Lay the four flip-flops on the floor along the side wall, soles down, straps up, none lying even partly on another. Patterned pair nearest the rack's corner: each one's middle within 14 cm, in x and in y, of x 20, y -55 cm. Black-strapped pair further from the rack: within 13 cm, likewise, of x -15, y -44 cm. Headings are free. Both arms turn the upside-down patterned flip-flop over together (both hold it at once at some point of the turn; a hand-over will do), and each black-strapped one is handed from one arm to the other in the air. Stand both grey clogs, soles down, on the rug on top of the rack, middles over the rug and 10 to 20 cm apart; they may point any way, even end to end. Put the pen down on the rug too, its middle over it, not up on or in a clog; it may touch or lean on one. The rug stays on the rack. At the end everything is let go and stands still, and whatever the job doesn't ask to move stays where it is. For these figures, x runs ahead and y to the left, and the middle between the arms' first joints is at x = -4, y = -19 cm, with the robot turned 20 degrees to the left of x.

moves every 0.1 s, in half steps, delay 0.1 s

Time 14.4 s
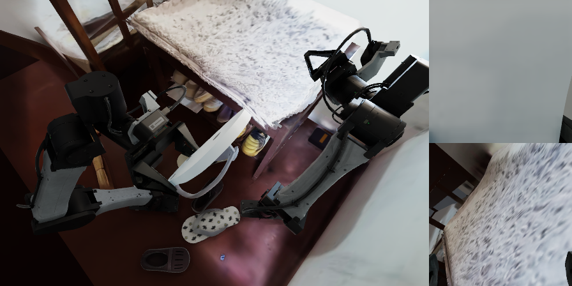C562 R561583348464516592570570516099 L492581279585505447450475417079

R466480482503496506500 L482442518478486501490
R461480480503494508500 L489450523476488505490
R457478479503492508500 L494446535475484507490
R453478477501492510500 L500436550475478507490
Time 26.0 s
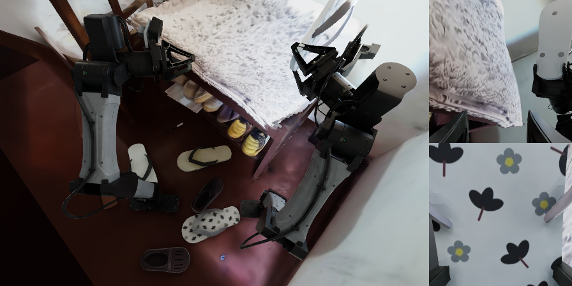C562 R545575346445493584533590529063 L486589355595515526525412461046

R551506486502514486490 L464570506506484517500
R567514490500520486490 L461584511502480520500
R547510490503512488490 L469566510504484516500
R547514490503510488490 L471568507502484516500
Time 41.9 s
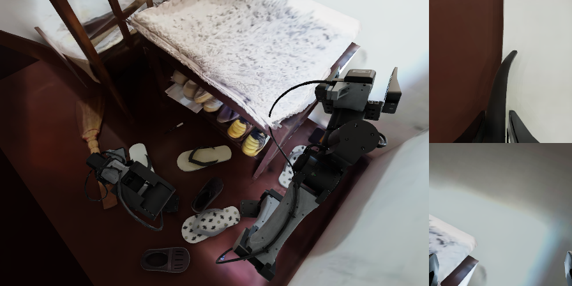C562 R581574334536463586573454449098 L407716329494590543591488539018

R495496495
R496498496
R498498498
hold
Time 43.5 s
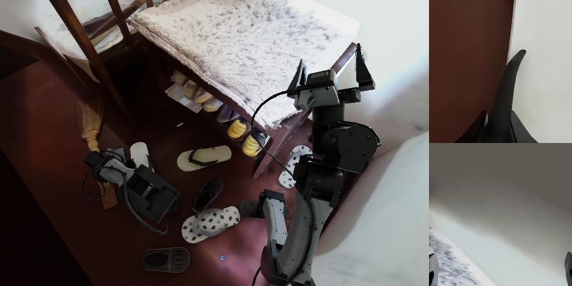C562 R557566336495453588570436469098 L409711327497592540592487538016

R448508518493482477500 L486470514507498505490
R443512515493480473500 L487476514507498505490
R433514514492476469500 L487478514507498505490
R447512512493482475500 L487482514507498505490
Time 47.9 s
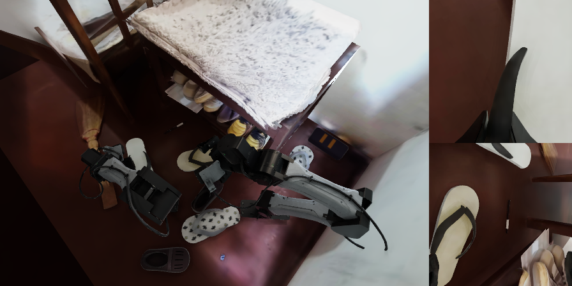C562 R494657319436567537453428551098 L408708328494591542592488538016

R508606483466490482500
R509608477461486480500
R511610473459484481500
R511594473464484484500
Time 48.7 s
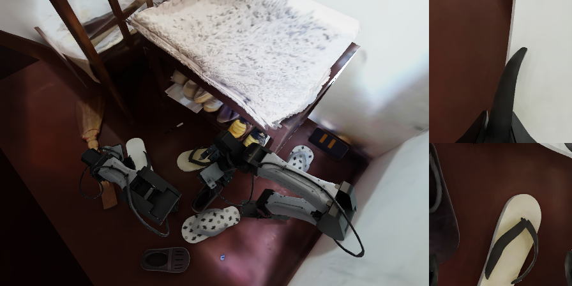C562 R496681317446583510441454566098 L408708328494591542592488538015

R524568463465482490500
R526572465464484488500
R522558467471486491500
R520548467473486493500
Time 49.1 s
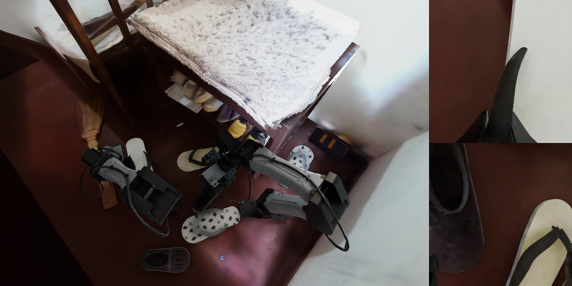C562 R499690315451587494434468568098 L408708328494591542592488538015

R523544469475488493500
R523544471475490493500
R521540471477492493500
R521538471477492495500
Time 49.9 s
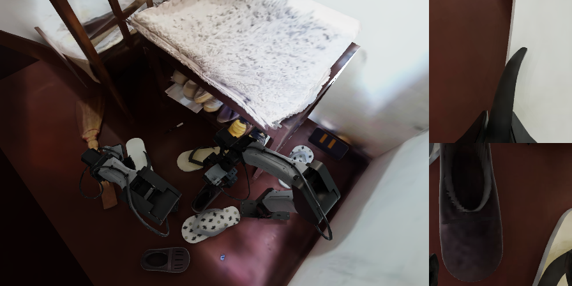C562 R501697314454586479428479566098 L408708328494591542592488538015

R517524474485496496500
R515520476485498496500
R515520476487500495500
R515520476487500495500
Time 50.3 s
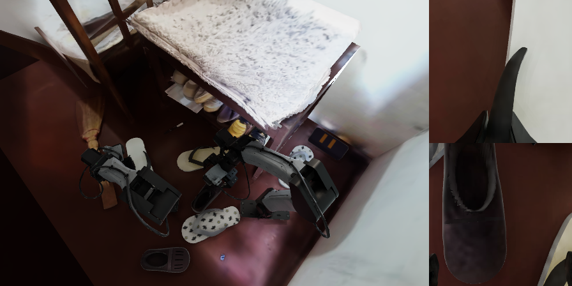C562 R501698314455586476427480566098 L408707328494591542592488538015

R515520476487500495500
R512514482490500497500
R507508489494500499500
R503504494
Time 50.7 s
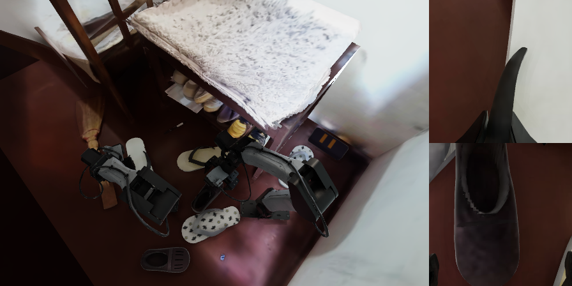C562 R503700311456586472427484567098 L407707328494591542592488538015

R502502496
hold
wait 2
R498516498497496494500
R496532496493492491500
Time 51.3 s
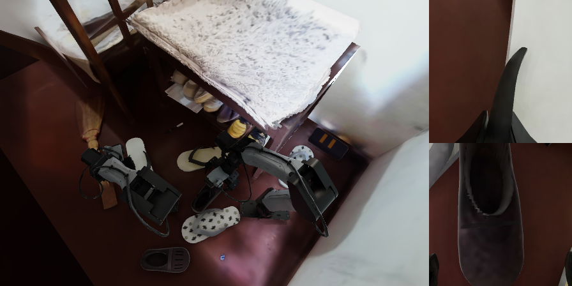C562 R503701311457585471427485567098 L407707328494591542592488538015

R493544493493490489500
R487544489495490491500
R484542488497490492500
R488540485497492490500
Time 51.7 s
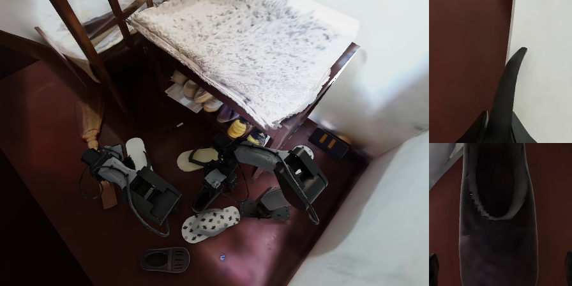C562 R503707309462586465424493565098 L407707328494591542592488538015

R491530489499494492500
R491524491499496492500
R493522495499498492500
R494522497499500492500
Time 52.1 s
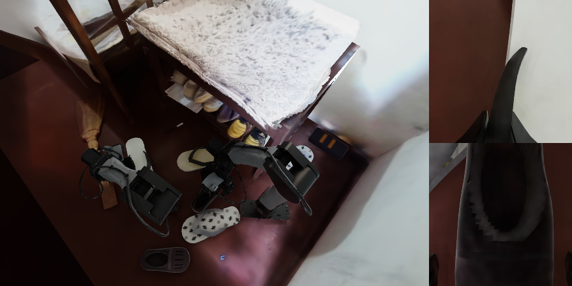C562 R501712306467586460421498561098 L407707328494591542592488538015

R492520497501500492500
R494516499501500494500
R494516501501500494500
R494516501503500494500
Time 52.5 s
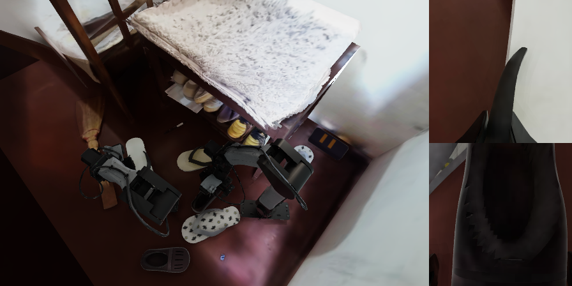C562 R500715305470585458420501560098 L407707328494591542592488538015

R492516499503500494500
R494512503
R496508504
R497506506504502498460
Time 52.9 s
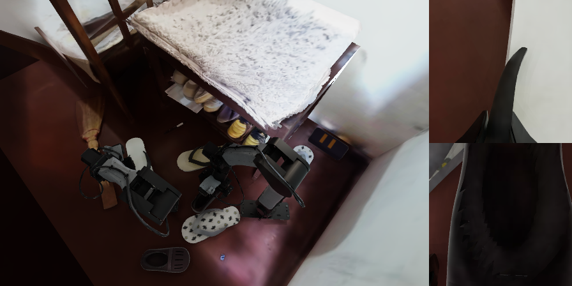C562 R500716304472586457419503559098 L407707328494591542592488538015

R497504506504502498460
R496504504504502498460
R498504504504502498460
R498504504504502498460
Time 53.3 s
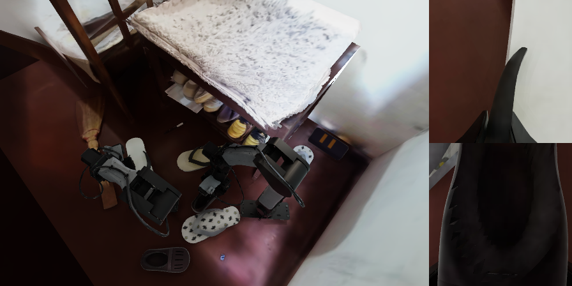C562 R500717304471586457419502559070 L407707328494591542592488538015

R498504504502502498460
R498504504
R498504504
R498504504
R498504504
R500504504
R498504504
R498504504
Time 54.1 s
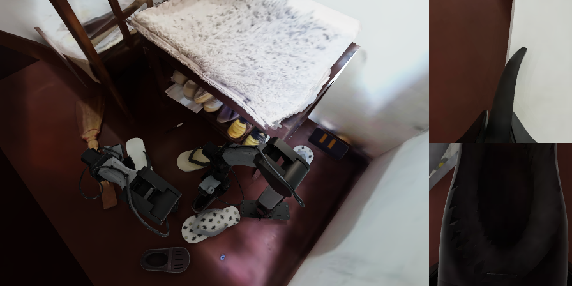C562 R500717304471586457420503559070 L407707328494591542592488538015

R500504504
R500504504
R500504504
R500504504
R500504504
R500504504
R500480504
R500458504
R487430506506504501490
R465408510509508511490
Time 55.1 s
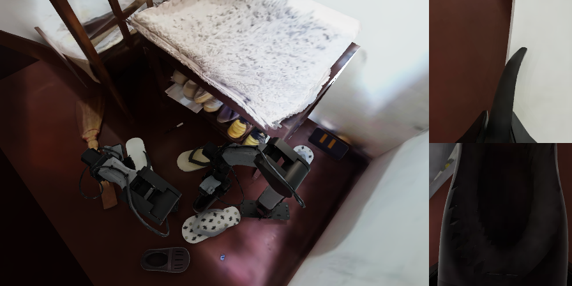C562 R501715303475586457420507560070 L407707328494591542592488538015

R449392510510514519490
R459418509506512515490
R459420513504516516490
R454416519502520516490
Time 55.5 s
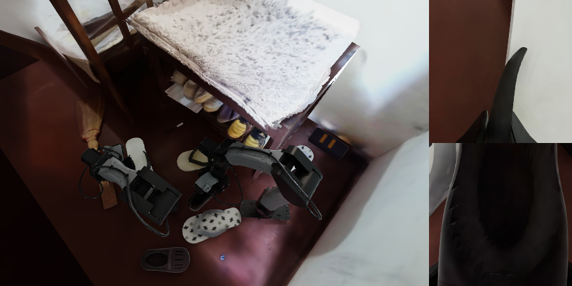C562 R497704304470588462424502564070 L407707328494591542592488538015

R446400522502524520490
R452410520502520520490
R456410519500522520490
R456406521500524520490
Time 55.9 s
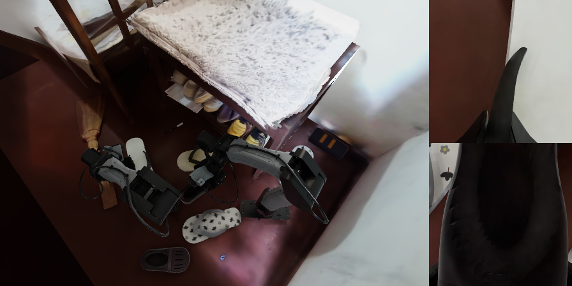C562 R491695308462587468431497573070 L407707328494591542592488538015

R451392526501526524490
R458404519501520522490
R462404519498520520490
R462400519498520520490
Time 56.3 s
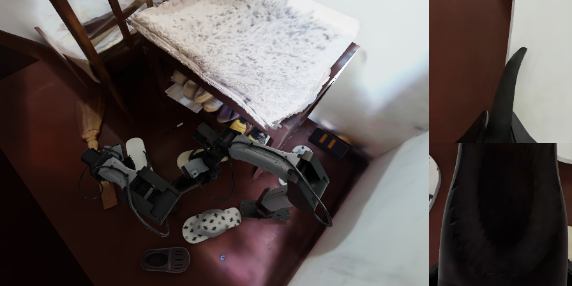C562 R486685312454585474441493581070 L407707328494591542592488538015

R457388525499522522490
R466404518500518520490
R468404518498518520490
R470402518498520520490
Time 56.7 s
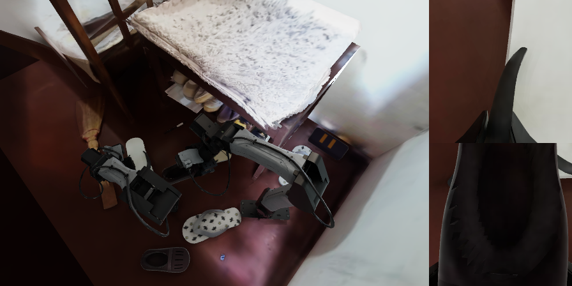C562 R481675316447582480450489586070 L407707328494591542592488538015

R464386522501522522490
R472406515500518518490
R476406515498518516490 L510494515500506498490
R476406517498520516490 L518486532500510496490
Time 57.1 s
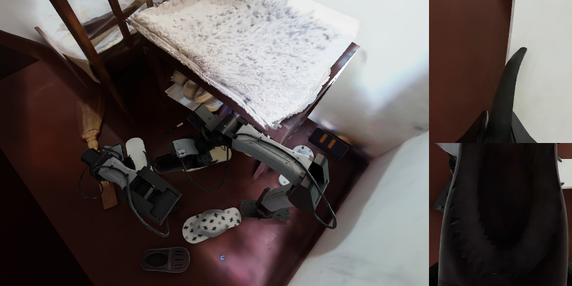C562 R475663320438578487462486591070 L408707328494591542592488537015

R472392521500522520490 L521478544499512494490
R480410516500518516490 L514482535500506496490
R484410516498518516490 L527484525500506496490
R486406518498520516490 L543484519498508498490
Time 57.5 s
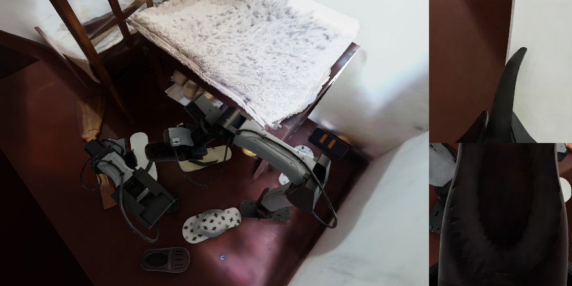C562 R472652323433574493472483595070 L410705334499590543594486530015

R484392522498522518490 L553478522498510500490
R490406515500518516490 L534476518
R494408517500520518490 L533478506500502504490
R498406518500522518490 L540482495500502504490
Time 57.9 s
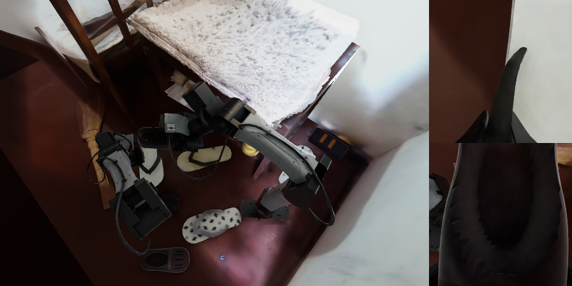C562 R469640327428569500484483597070 L419703338505590543596484522015

R499392522500524520490 L549480492501504506490
R502408518500520516490 L535486492501502506490
R508408519500522518490 L536492484498500504490
R513406523500524518490 L540494477499500506490
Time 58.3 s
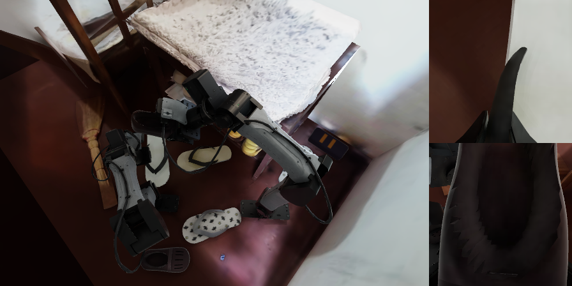C562 R467628330424564509498483599070 L428698338507590544598485515015

R517394528500528520490 L549494474501502506490
R516414518502522518490 L530500478
R525416521502526518490 L527506475496496504490
R533412524502530518490 L533506470495500507490
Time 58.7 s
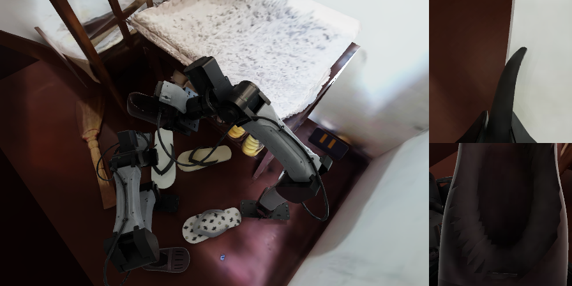C562 R468617333421559518510484598070 L436695336508588547599487509015

R535402526505532522490 L537504470497502506490
R547400527505536524490 L533500472499500506490
R556406528503538524490 L533498474499500506490
R553420524502534520490 L524496479501498508490
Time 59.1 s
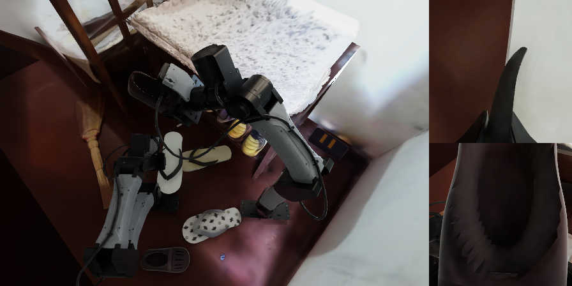C562 R471605336420551530526485595070 L446694331512589545599487499015

R561422525504538520490 L522492483503496508490
R569424524504540520490 L524488485507498507490
R565432523504536518490 L517486490507496505490
R575434523504538520490 L517484492508494503490
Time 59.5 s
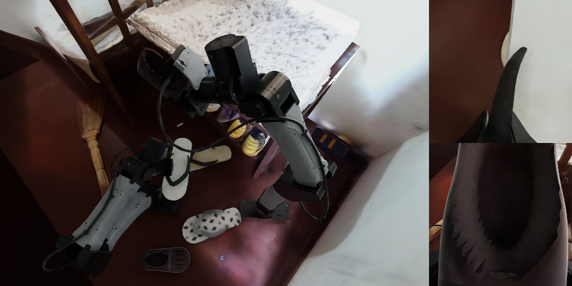C562 R478596340422545544544488589070 L454695326515590541599489489015

R584436526504540520490 L521484488509498505490
R579442521504536518490 L519486490508498503490
R589442520506536517490 L515486490508496503490
R598450525506538515490 L515486488509496505490
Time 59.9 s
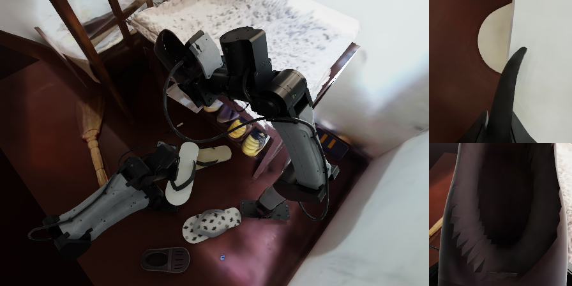C562 R485591344428541556558492581070 L459693322518590540598489481015

R602456524506538513490 L517486488509498505490
R603458522506536513490 L517484492510498503490
R607462520506536513490 L517482492510498501490
R609468521505536511490 L519482488510500501490
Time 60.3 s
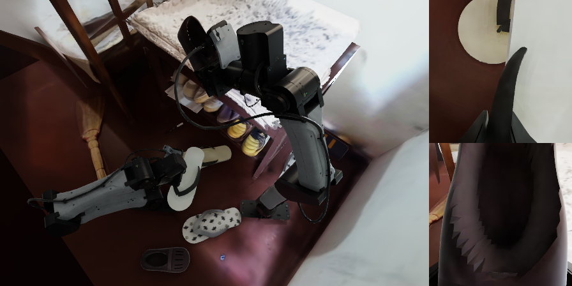C562 R498589353440540570575496566070 L464692317520590538596490473015

R581474507505524509490 L510484497510496501490
R572490512501522506490 L512484497512496499490
R573502520498524502490 L515482492514500498490
R580508529496526502490 L522482485514504498490
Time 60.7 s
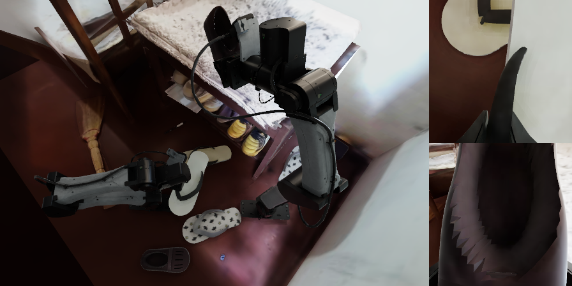C562 R509588357450538578584499555070 L467691313522590537595490469015

R555518520492516499490 L526480479516504498490
R527524509490508497490 L531476472516506496490
R504526502487500495490 L534474468517508494490
R501528506487498495490 L536474466517506490490
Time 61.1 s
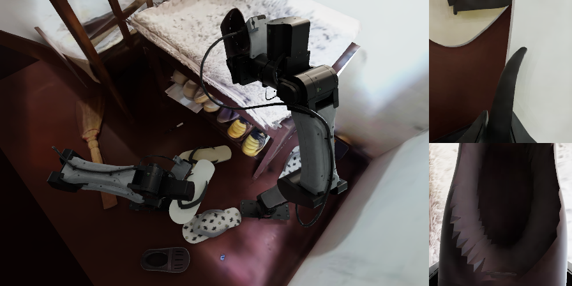C562 R518592363461543581590500544070 L472690306524590535590492457015

R502512502494498497490 L524480485517500490490
R505496495 L523482487517498488490
R505494493 L520480486517500488490
R505494493 L524480481517504490490
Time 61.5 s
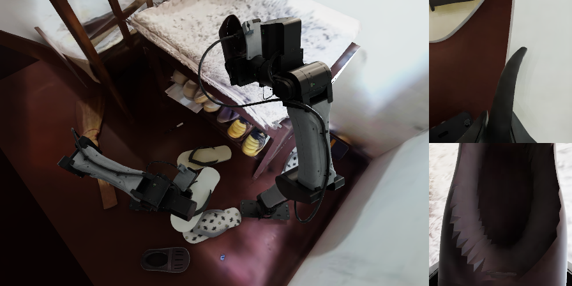C562 R517596364462549579590501543070 L476688297528589536586493450015

R505494495 L519482494515500488490
R505494495502498500529 L516482500513498488490
R505494493502498500529 L516482500513500488490
R505494493502498500523 L518482498513502490490
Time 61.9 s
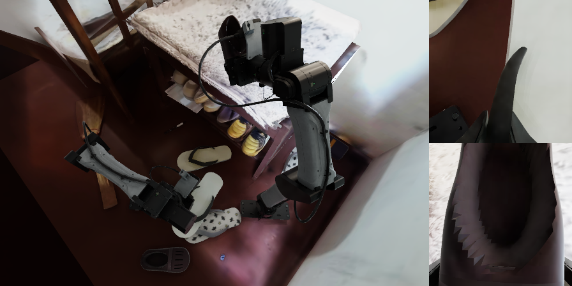C562 R517596365462549578590501544086 L478687293530588536585492447015

R503494494 L516486498515502490490
R503492494 L516484500515502490490
R504492496 L516484500513502490490
R504492496 L516482500513502490490
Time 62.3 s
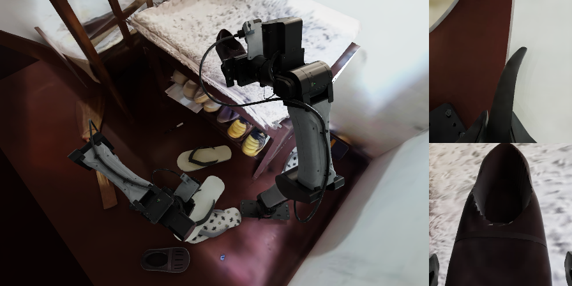C562 R517596364461549578590501544097 L479687290531588536583493445015

R502492496 L515484504513502490490
R501492494 L511486509513500490490
R502492496 L510486513511500491490
R502494496 L510486515511500491490
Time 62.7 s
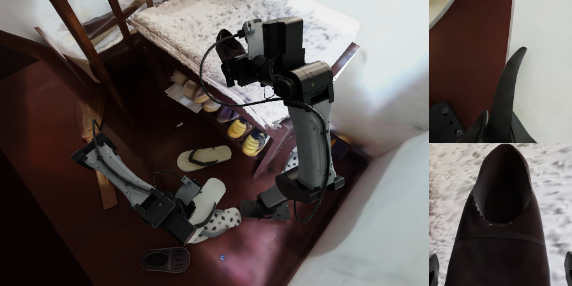C562 R517596364461549578590501544097 L480687288532587537582494444015

R502496496 L510486515511500491490
L510486515511500491490
L510488513509500491490
L507490509507500493490
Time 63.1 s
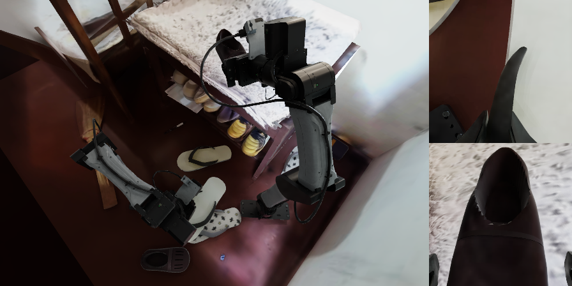C562 R518595364461548578590501544097 L480686289533586539582494444015

L505492505504500496490
L502496502
hold
hold
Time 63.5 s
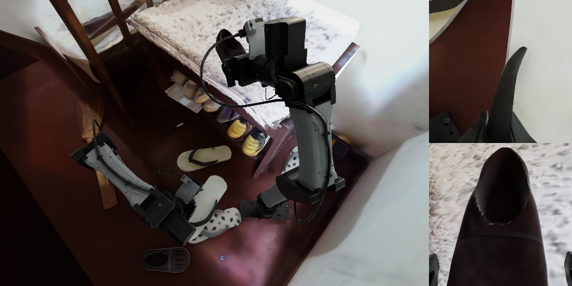C562 R518595364461548578590501544097 L481685290535584541582493443015

hold
R510494483
R518486464502500502500
R527472442506500503500
R534462428509500505500
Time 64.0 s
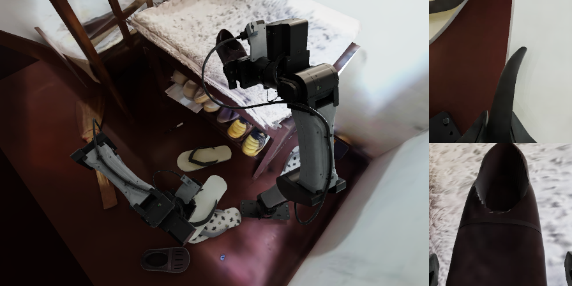C562 R519595360461549578590501544097 L481685290535584541582493444015

R529468438506500503500
R511476440506498503500
R495490436502494502500
R490498453
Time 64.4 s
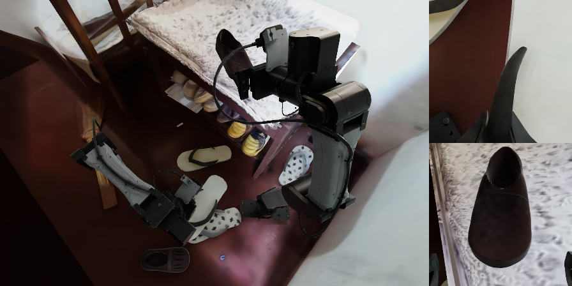C562 R524590350459545580589501545097 L481685290535584541582493444015

R492502449500496502500
R489502443498496504500
R486508431496494504500
R495510460
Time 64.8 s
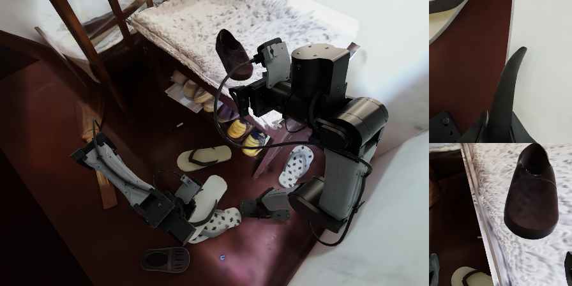C562 R520588335450543575583500555097 L481685290535584541582493444015

R494514464495502505500
R487524457492498503500
R486524465492498501500
R484526468491502505500
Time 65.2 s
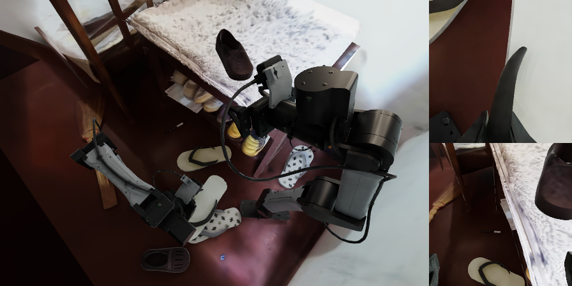C562 R517589324442542569577502564097 L481685290535584541582493444015

R475530461489500507500
R481526476491504505500
R474530487487514508500
R461542480483516508500
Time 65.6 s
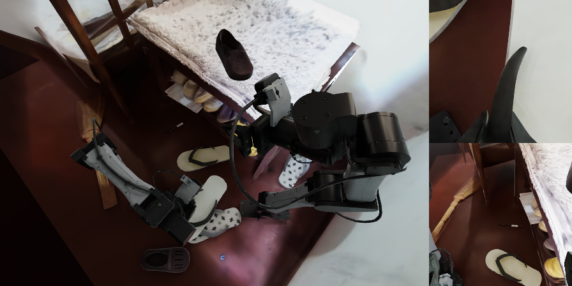C562 R515591315434542562571507570097 L481685290535584541582493444015

R452552469477512509500
R461564476471522511500
R474576483465528512500
R481568490467528512500
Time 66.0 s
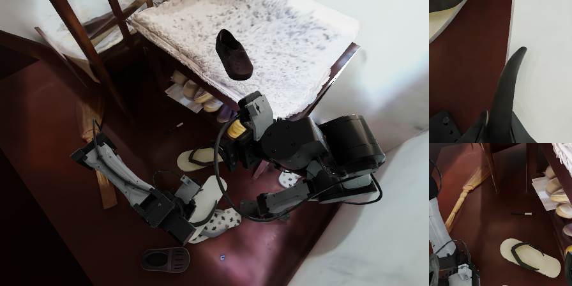C562 R508601309434549557571516568097 L481685290535584541582493444015

R483570494465530512500
R485576494461532511500
R485566494467524508500
R481572492464526506500
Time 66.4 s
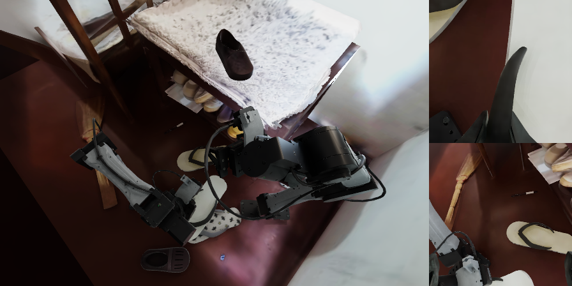C562 R506612307439557556578529555098 L481685290535584541582493444015

R483582492460528505500
R487568493468524502500
R485572494464524502500
R485582496460528503500
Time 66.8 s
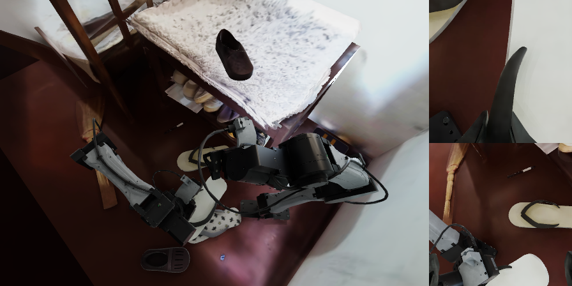C562 R505622306445565552583538541098 L481685290535584541582493444015

R487596493456532499500
R489600489451532498500
R489598489450534500500
R491596489450534500500
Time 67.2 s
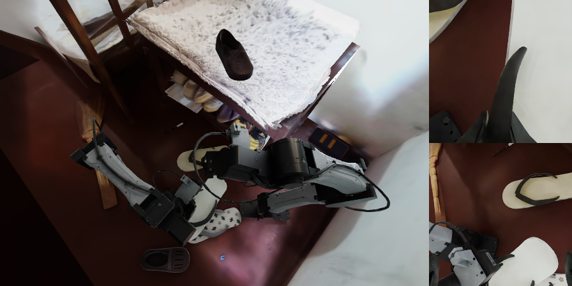C562 R504635306452575545588544519098 L481685290535584541582493444015

R495594489449534498500
R497592488449532498500
R497590488449532498500
R498588486449532496500
